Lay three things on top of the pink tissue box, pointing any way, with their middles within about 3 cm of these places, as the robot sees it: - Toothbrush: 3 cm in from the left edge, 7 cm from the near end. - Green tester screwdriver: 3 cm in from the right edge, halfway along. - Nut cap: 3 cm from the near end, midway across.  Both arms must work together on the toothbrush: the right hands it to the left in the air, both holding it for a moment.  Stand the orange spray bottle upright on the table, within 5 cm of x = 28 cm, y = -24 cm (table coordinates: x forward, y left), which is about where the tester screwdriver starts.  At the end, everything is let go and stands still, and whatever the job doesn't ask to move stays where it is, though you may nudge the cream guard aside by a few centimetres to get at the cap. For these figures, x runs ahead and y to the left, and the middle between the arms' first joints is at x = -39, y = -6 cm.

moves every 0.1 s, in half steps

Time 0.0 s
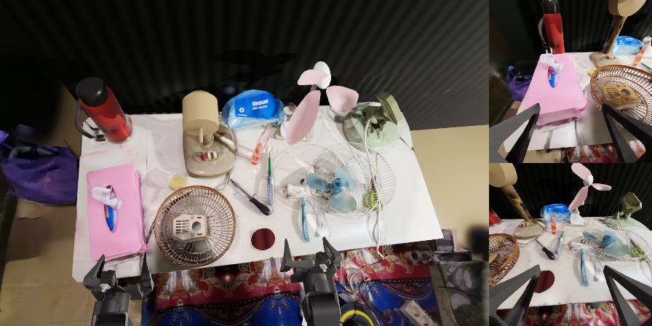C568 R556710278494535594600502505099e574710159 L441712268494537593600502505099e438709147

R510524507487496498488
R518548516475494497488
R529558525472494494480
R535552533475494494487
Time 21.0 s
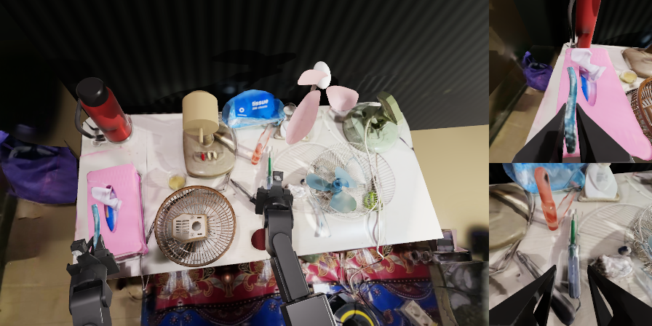C568 R538733319503571570600500496048e565695214 L421717279478550584597501525015e410698166

hold
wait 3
R503508506500500500494 L503502500501500499527
R504516510500498500494 L501502499501500499527
R506524509499498501494 L501502499499500499519
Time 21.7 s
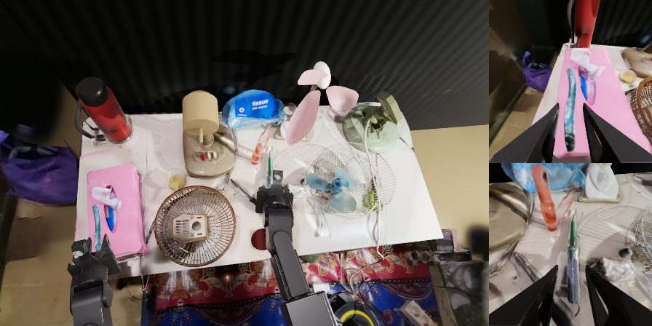C568 R539734320502571571600499497042e565695215 L421717279478550584597501525039e410698166

R507526504
R503528500 L494476506511500503500
R501526499 L488454511523500506500
R499524499 L473440498518502505500
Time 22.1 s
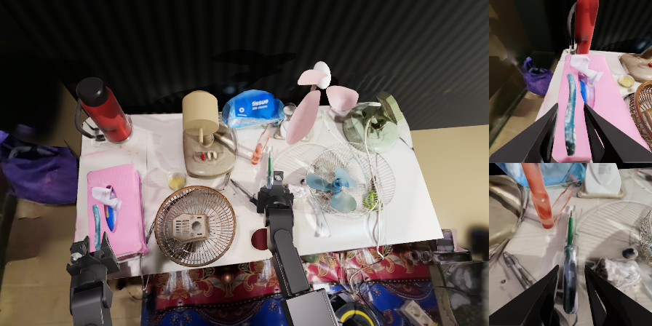C568 R540739321503571570600499498040e565694216 L421714280478543587597500525040e410698165

R497522497 L459432487511502503500
R497516497 L463440488510502502500
R496508499 L452446479504502501500
R494502500 L451456467497504500500
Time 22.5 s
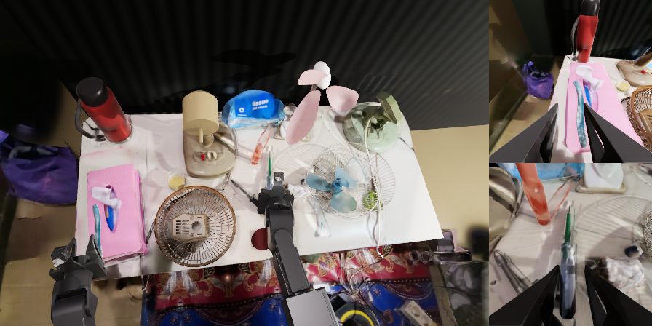C568 R541741321503571570600498497040e565694216 L415707277480542589597499522040e405695161

R494500500 L438448462499504504500
R493502498 L436450462500502503500
R494502497 L440460458499504501500
R496502499 L443470455
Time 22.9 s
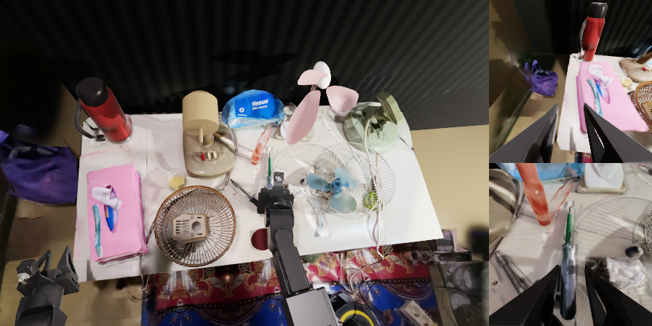C568 R541741321503571570600499497040e565694216 L404702268483545588598499520040e396688152

R496502499 L454474469500502503500
R496502499 L465474478
R496502499 L469476480500502503500
R496502499 L466480477
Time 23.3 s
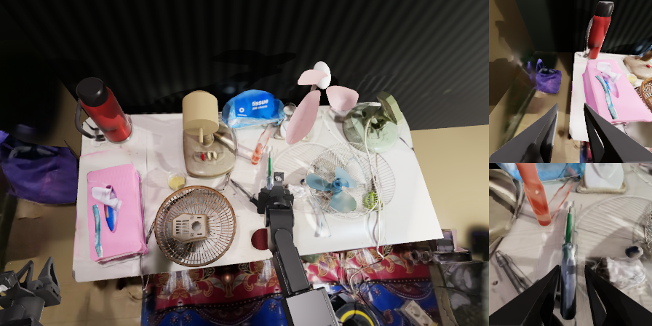C568 R541741321503571570600499497040e565694216 L397700263483547587598499519040e391683146

L475480483500502503500
L480480486
L482480490501502501500
L483480491
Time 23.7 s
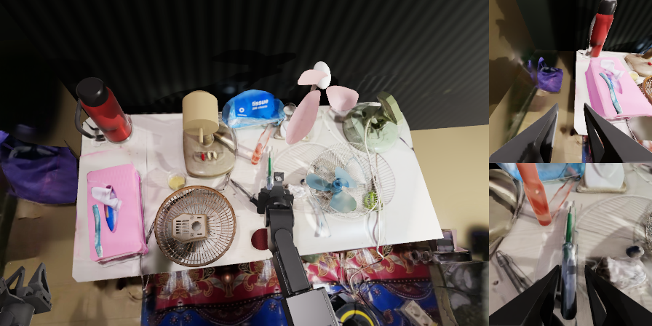C568 R540741321502571570600500497040e565694216 L394700260484548586598499518040e389680142

L485482493
L483482491501502501500
Re508496503 L485482493
Re508496503 L485482495e496492493
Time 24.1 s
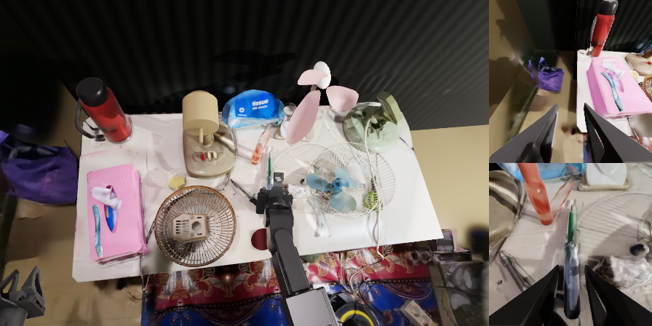C568 R539741321501572570600502497040e565693216 L392699258485548587598499518040e388678140

R503498500500496494500 L493484498
R508498500 L496488501
R510496502 L497490500
R511498503 L497490500
R511496503 L497490500
R513498502 L499490501
R511496503 L499488501
R511498503 L499490501
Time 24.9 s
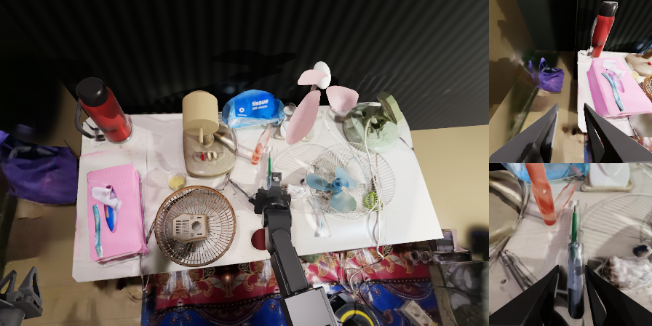C568 R538741321500571570600501498040e565693217 L391698258485548587598499518040e388678140

R511496503 L499490501
R510498502 L499490501
R510498502 L499490501
R510498502 L499490501
R510498502 L501492501
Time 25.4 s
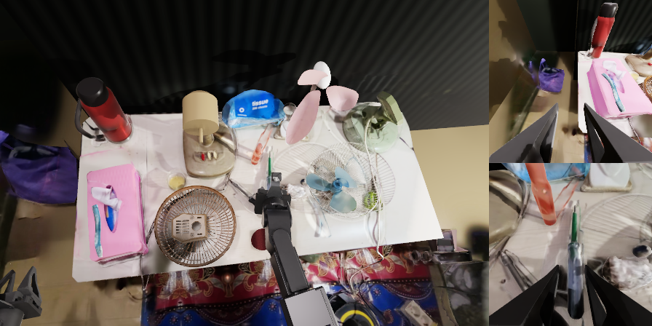C568 R538741321501571570600501498040e565693217 L391698258485547587598499518040e388678140

R510498502 L501494501
R510498502
R504498501
hold
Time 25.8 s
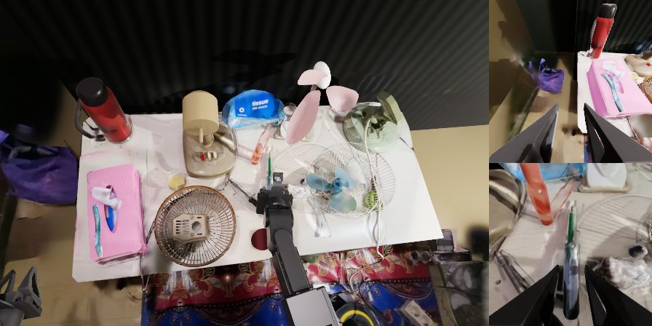C568 R540741321501571570600500498040e566693217 L391697258485547587598499518040e388678140

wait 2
R499498501500500500494
R499498501500500500494
R499498501501500499488
R499496501501500499488
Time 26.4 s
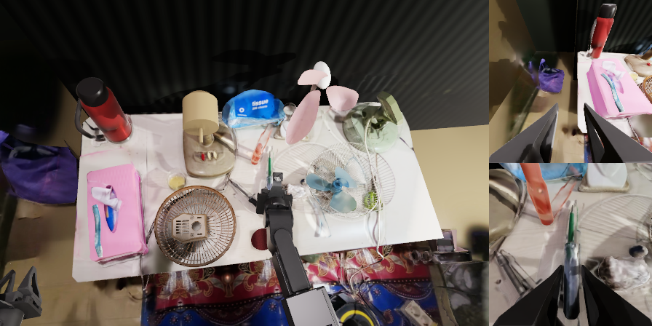C568 R540741321501571570600500498026e566693217 L391697258485547587598499518040e388678140

R497498500500500500488
R499498501500500500488
R499498501500500500488
R499498501501500501489
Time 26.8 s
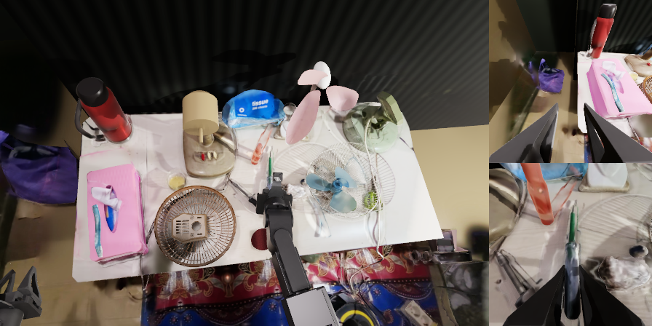C568 R539741321501572570600500498020e566693217 L391697258485547587598499517040e388678140

R499498501501500501494
R500500500500500500494
R500482500506500500494
R500464503513500499504
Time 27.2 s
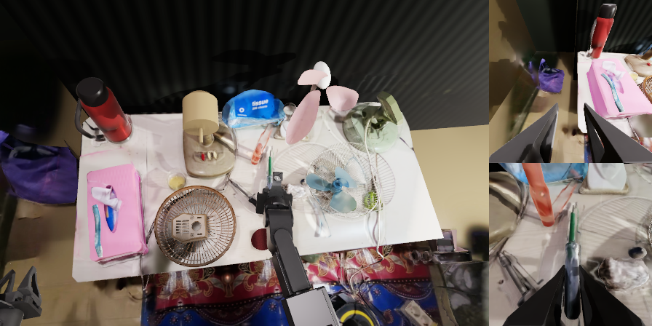C568 R539739322501570572600500498020e566693216 L391697258485547587598499517040e388678140

R499446487513500499500
R499448465
R497450433
R494442419499498501500
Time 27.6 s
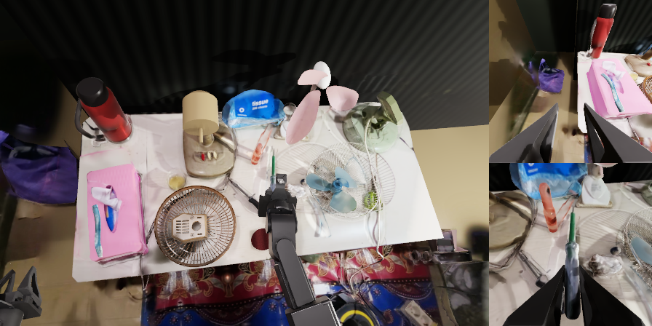C568 R540728315502569572600500497020e569697210 L391697258485547587598499517040e388678140

R475438416497494503500
R462436423500490503500
R442448440501484504500
R437466452501482504500
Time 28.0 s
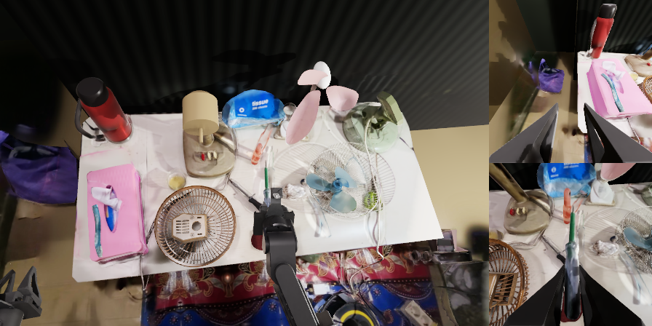C568 R532717302496571570600501505020e572700203 L391697258485547587598499517040e388678140

R443480461500484503500
R436486465501482504500
R427490468500480506500
R416492467497480506500
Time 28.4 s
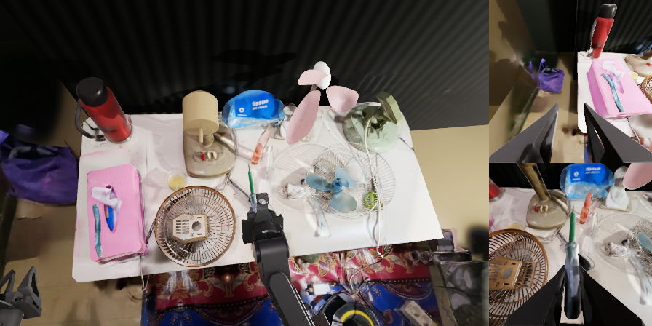C568 R522713298487570570599501516020e571701203 L391697258485547587598499517040e388678140

R437494475497486506500
R437492478498486507500
R432488479500482508500
R411486474500478508500
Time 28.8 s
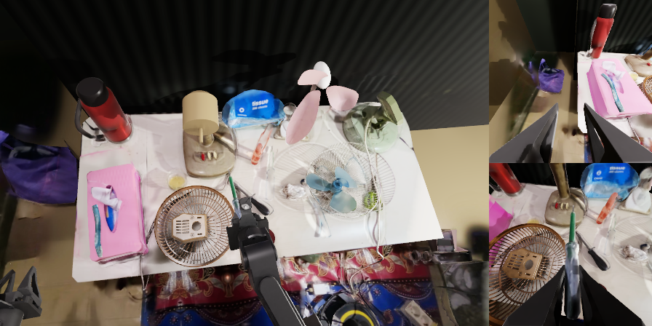C568 R511712294478571567596503527020e567701203 L391697258485547587598499517040e388678140

R432488479498484507500
R435486485498486507500
R431482492501484507500
R411478491500478508500
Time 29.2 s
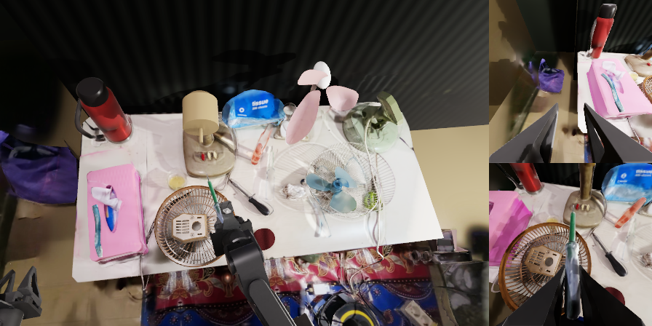C568 R499710291469570564592506538021e563701205 L391697258485547587598499517040e388678140

R434488492498484507500
R441492496500486506500
R434498495499484504500
R415496496497480506500
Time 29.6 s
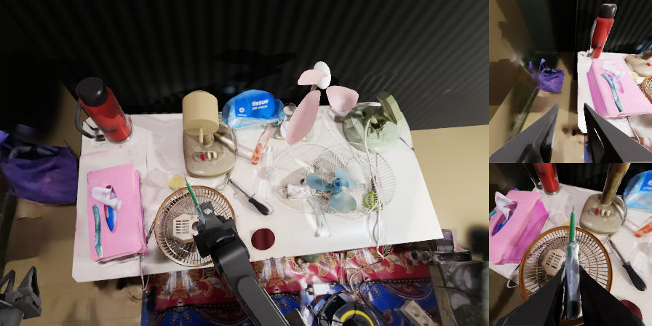C568 R488709290460570560587508548021e559699208 L391697258485547587598499517040e388678140

R432492496498486507500e481482529
R438494496499488504500e485480531
R434496495500482503500
R425498497499480504500
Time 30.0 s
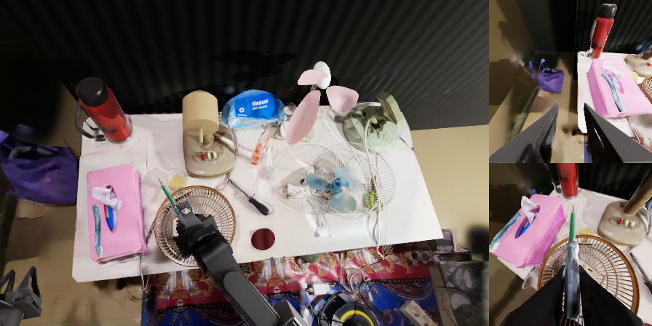C568 R475708289452568555581510558021e555696214 L391697258485547587598499517040e388678140

R443498496497488503500
R435498496499488504500
R427500496499484504500e470474532
R427502496496486504500e471468536
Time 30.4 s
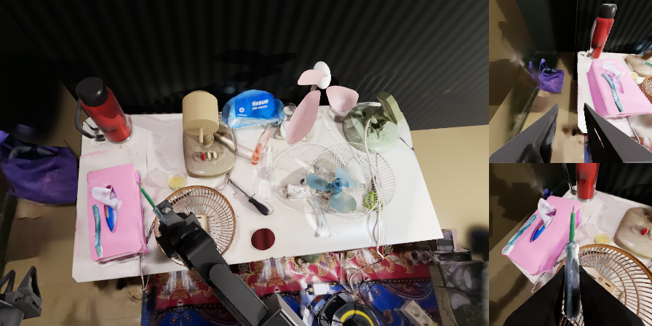C568 R463708289445567549574513566021e550692218 L391697258485547587598499517040e388678140

R428504500499490501500
R429514499499492501500
R445516495496494501500
R455516496
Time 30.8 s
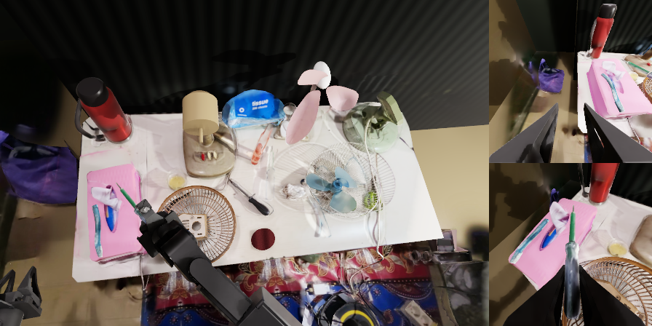C568 R453710289443567547571513569021e543688222 L391697258485547587598499517040e388678140

R462514504e477476519
R459516498e477474522
R463512497
R470512495
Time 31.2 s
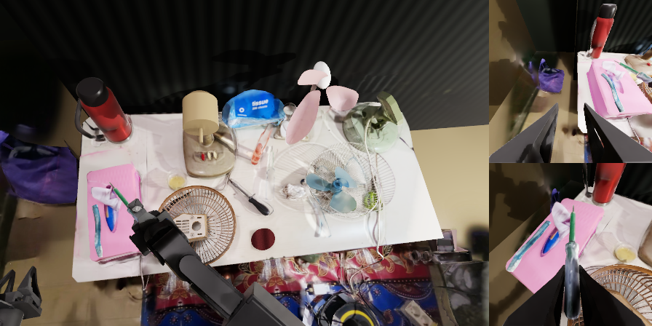C568 R448713290442567547571513569021e540684225 L391697258485547587598499517040e388678140

R475514494
R477508497
R480508497e491482517
R480506497e494480517
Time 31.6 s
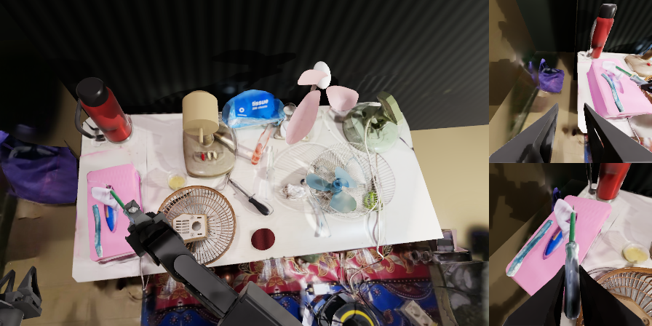C568 R444715289441567546571515569021e538683226 L391697258485547587598499517040e388678140

R489510500
R496512501
R496508499
R496502499
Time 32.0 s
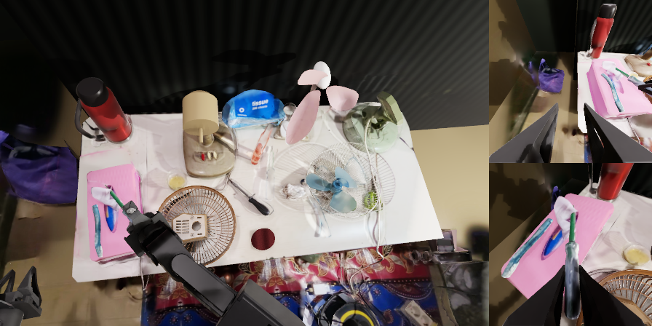C568 R444717290442567546571513569021e538682227 L391697258485547587598499517040e388678140

R494500497
R496500499
R494500497
R496500499
R494500497
R494500497
R494500497
R494498497
R494498497
R494498497
R494498497
R494498497
R494498497
R494498497
R494498497
R497500497
hold
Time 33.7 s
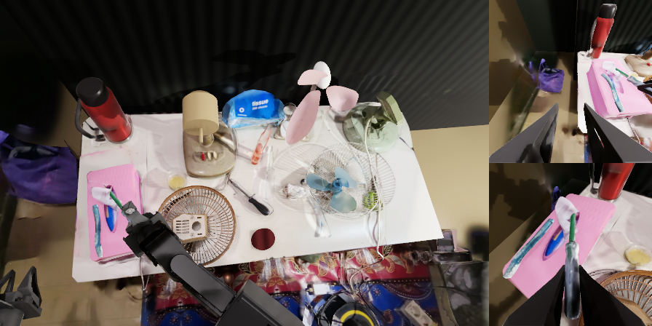C568 R443717289442567546571514569021e537682227 L391697258485547587598499517040e388678140

hold
hold
R500502500500500500519
R500502500500500500519
R500502500500500500513
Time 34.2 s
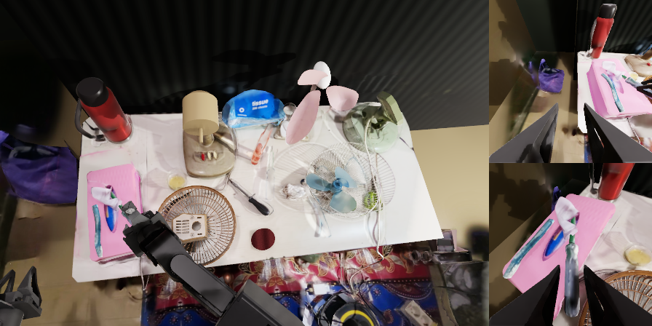C568 R443716289442567546571514569037e537682227 L391697258485547587598499517040e388678140

hold
hold
hold
R497486508508504509500
R493470518517506514500
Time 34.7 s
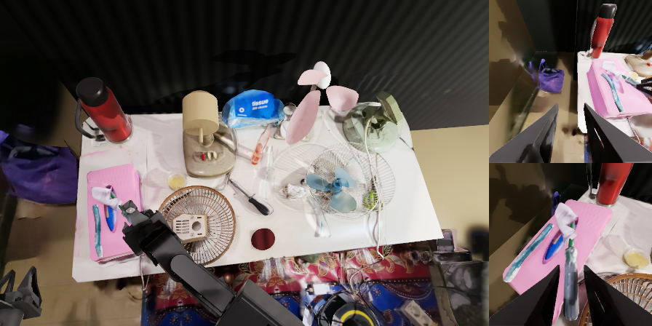C568 R442715291440563550571514569037e538682227 L391697258485547587598499517040e388678140

R512464513515510513500
R531458509513516510500
R552462497507520507500e545522490
R575478494503524500500e555522491
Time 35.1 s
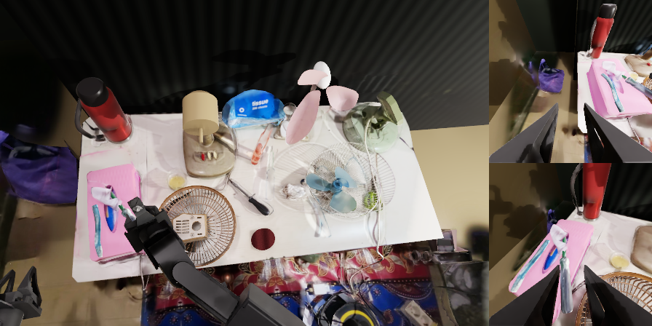C568 R448705294444555562579515559037e541684226 L391697258485547587598499517040e388678140

R571482490503516497500
R562484487501516499500
R568488490499520499500
R574490496499522499500
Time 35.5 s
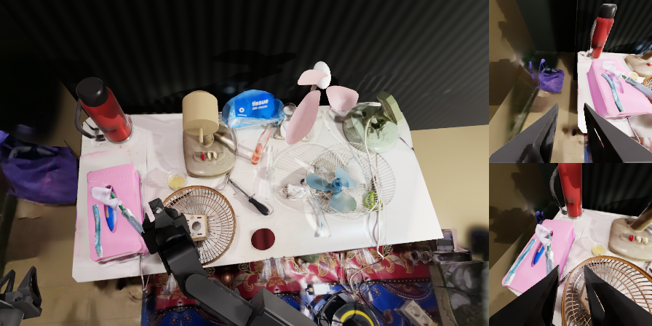C568 R461702293454557568587514547037e548687224 L391697258485547587598499517040e388678140

R581500506500524497500
R582506510499524496500
R582512510497524497500e540508492
R583514514499524496500
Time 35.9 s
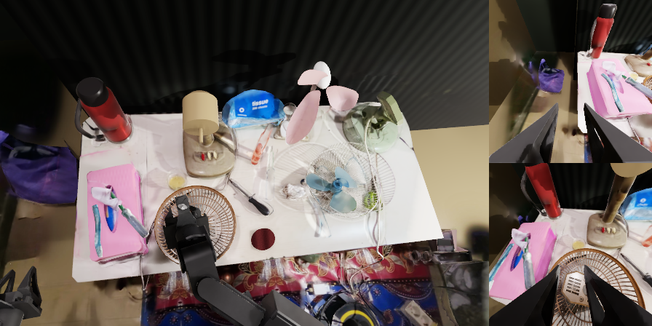C568 R476702296468559574594513531037e554688223 L391697258485547587598499517040e388678140

R582518513497522494500
R579518513499522496500
R551512507500514497500
R558518508499516496500
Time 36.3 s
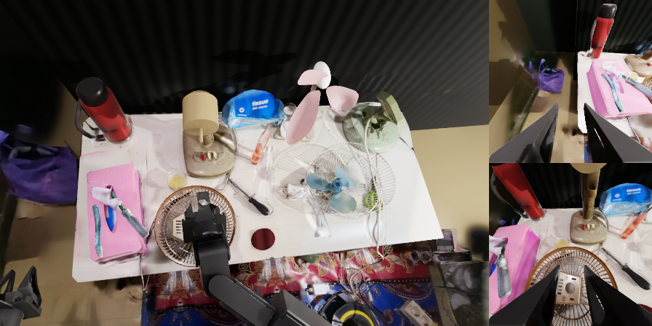C568 R487704299478561576598512519037e558689223 L391697258485547587598499517040e388678140

R569518511499520496500
R587522516496524496500
R566520508499518496500
R562518510499518496500
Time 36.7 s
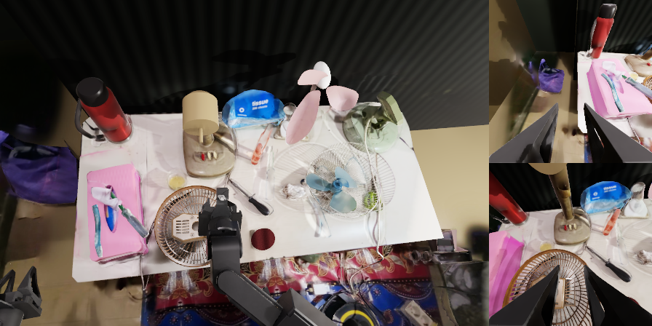C568 R498706302489562578599511506037e562689222 L391697258485547587598499517040e388678140

R569524508496520496500
R583524514497524494500
R568524510497518494500
R568528510496518493500
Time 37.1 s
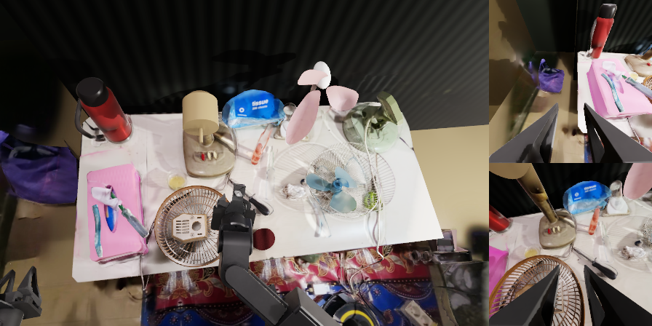C568 R509707305499563578599510493037e564689222 L391697258485547587598499517040e388678140

R572528511496522493500
R587530519496526493500
R591532526496528493500
R589532528496528493500
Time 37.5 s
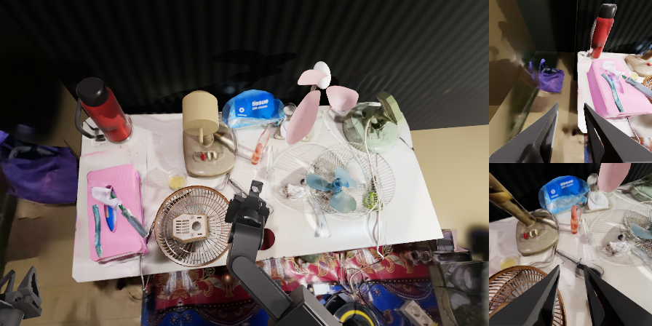C568 R521713308512566574597507477037e565689222 L391697258485547587598499517040e388678140

R584534527496526493500
R579528533497526494500
R573526538496526496500
R571528539496526496500
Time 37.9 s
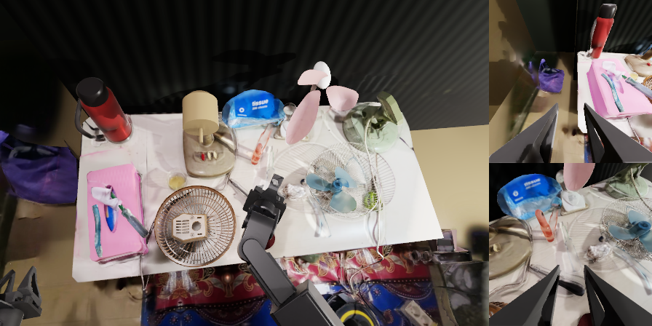C568 R537719315528566570592503460037e565688223 L391697258485547587598499517040e388678140

R539518523496516499500
R538522519496516499500
R550526526499520499500
R557530528496522499500
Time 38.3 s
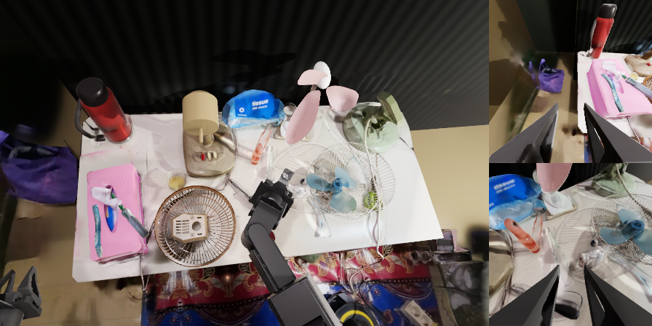C568 R545724319537567565586502449037e562686226 L391697258485547587598499517040e388678140

R556530524494518497500
R545530518496512499500
R535528513496508499500
R527522508497506500500
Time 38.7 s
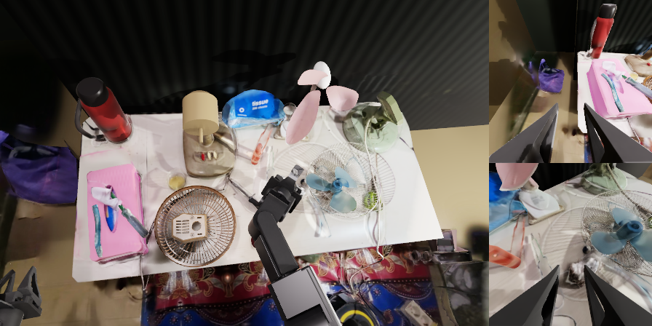C568 R553730323542567561582499443037e560683229 L391697258485547587598499517040e388678140

R520516506
R515512507
R514510506
R511508506
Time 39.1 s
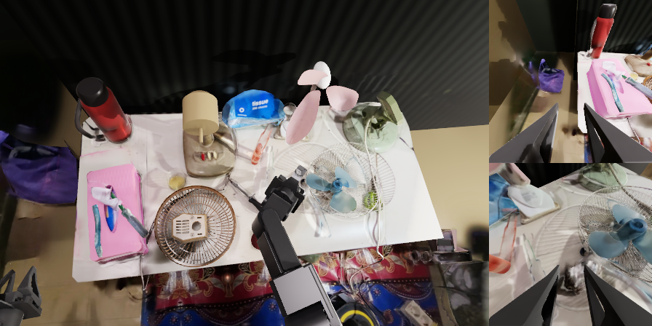C568 R556733324543567560582499443037e560682229 L391697258485547587598499517040e388678140

R511506506
R514506506500502500500
R514506506
R510502504
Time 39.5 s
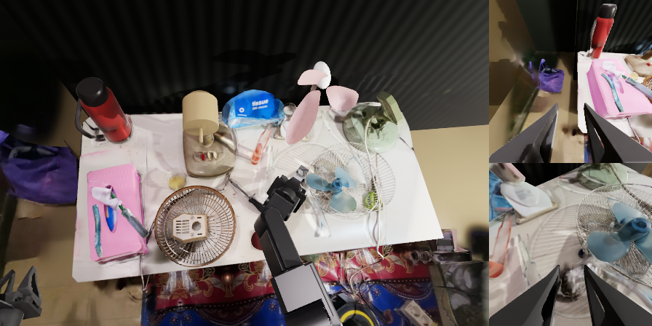C568 R558735324543567560582499442037e560682230 L391697258485547587598499517040e388678140

R504498504
R501496504
R501494504
R500494503
R500494506
R500494506
R500494503
R500494503
R499494504
R501494504
R500494503
R499494504
R500494506
R499494504
R500494503
R500494503
R500492506
R501494504
R501494504
R500494503
R500494503
R500494506
R501494504
R500494503
R511496500
R523500495
